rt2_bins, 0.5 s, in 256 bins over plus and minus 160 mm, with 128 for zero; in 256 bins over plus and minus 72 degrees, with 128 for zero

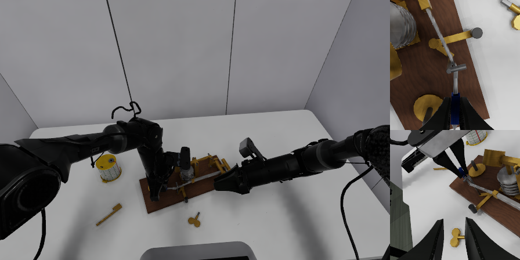R 295 -93 126, 8 90 -42, 81 -30 -50, 19. L 334 65 67, -1 -6 -100, -100 5 0, 7. Camera -36 -13 635, 73 -4 -69, -7 -100 -1

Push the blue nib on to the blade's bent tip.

0 128 128 128 128 128 128 209 128 125 128 128 128 128 255
